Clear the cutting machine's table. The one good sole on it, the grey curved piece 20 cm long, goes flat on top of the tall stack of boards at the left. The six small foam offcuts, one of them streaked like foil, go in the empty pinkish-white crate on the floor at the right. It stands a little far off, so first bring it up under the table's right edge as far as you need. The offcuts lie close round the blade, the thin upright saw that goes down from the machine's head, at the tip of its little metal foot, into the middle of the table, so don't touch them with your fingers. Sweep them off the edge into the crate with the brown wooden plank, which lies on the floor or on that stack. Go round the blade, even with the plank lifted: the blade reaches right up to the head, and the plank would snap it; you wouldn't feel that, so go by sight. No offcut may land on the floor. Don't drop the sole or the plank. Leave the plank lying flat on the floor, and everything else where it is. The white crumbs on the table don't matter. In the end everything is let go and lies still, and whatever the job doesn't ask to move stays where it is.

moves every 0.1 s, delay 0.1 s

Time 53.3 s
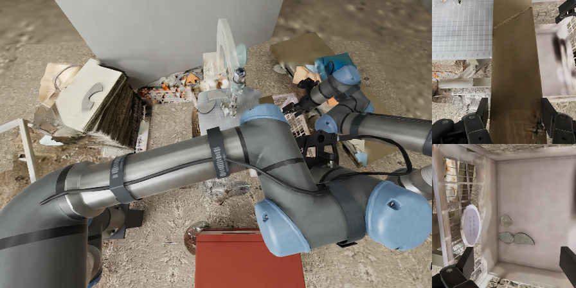C568 R590693365466594504593533517087 L545624285496587550600501507056

L427458450499526499490
L421466450499526499490
L419476452500526499490
L421485456501525499490
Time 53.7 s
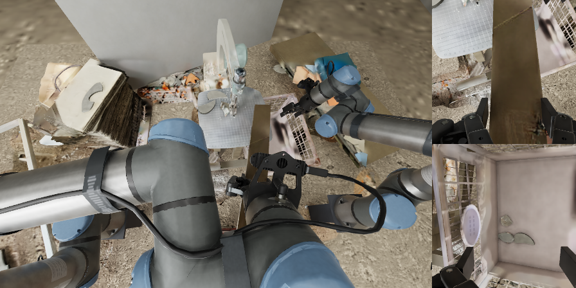C568 R590693365466594504593533517087 L519611268512587547597500475056

L426493461502524499490
L434500466502521499490
L445505473502518499490
L458507480502513499490
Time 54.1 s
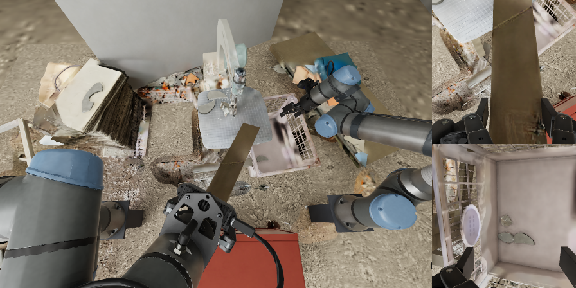C568 R590693365466594504593533517087 L493609255526586544586500449056

L474505488501509499490
L488502494500504499490
L497500498
hold
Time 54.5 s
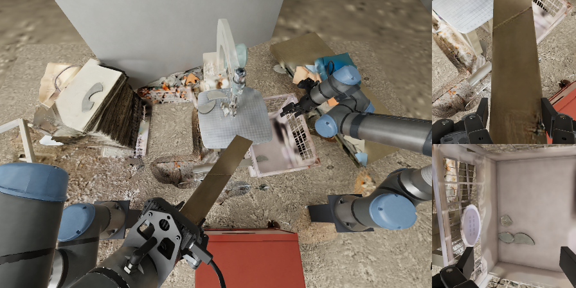C568 R590693365466594504593533517087 L484610251531585542580500440056

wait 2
L499500502
L497501507500500501490
L495503514499501503490
L492505521498502505490
L488507527497503506490
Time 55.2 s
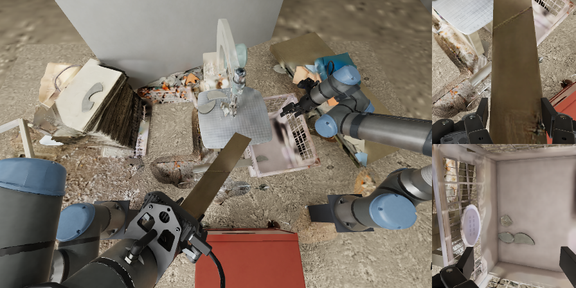C568 R590693365466594504593533517087 L483611254530586541580501440056

L485507532497504507490
L482508536496504507490
L479508539495505507490
L476508541494505506490
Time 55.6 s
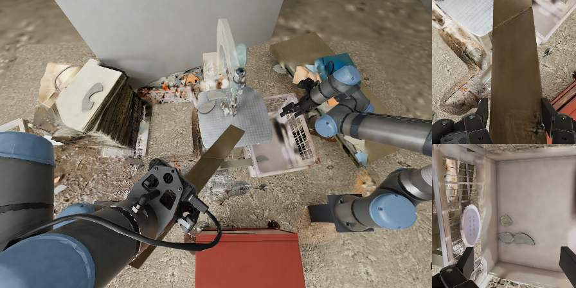C568 R590693365466594504593533517087 L478613266524590536577505436056

L473508541494506505490
L471507541494506504490
L469507540494507502490
L469505539494507501490
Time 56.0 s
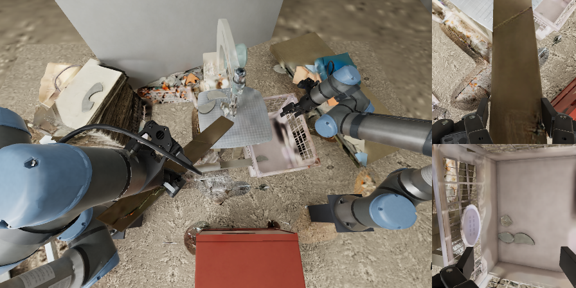C568 R590693365466594504593533517087 L469615281521594528572505431056

L468504537495508499490
L468502535496508498490
L468502534497507496490
L470500532499507495490
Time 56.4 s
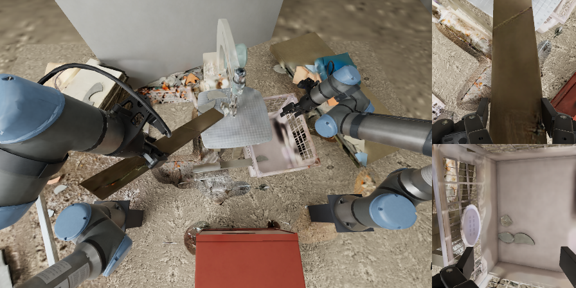C568 R590693365466594504593533517087 L458617295524595520565500424056

L470499530500506494490
L472497528502506493490
L473497527503505493490
L475496525505505493490
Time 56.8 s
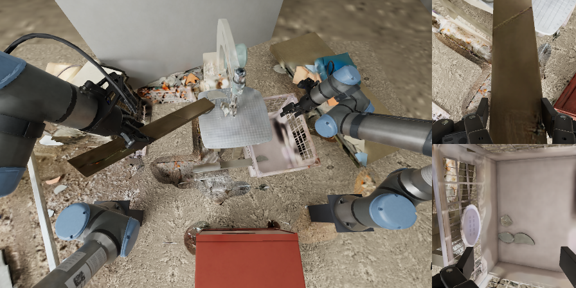C568 R590693365466594504593533517087 L448616306533593518559495419056

L476496523506505494490
L478495520506504495490
L480495518506503496490
L483496515506502496490
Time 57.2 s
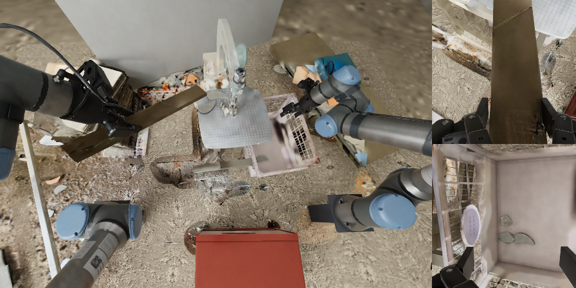C568 R590693365466594504593533517087 L439614314541589523554497416056

L486497512505502497490
L490498509504501498490
L494498505
L498498502
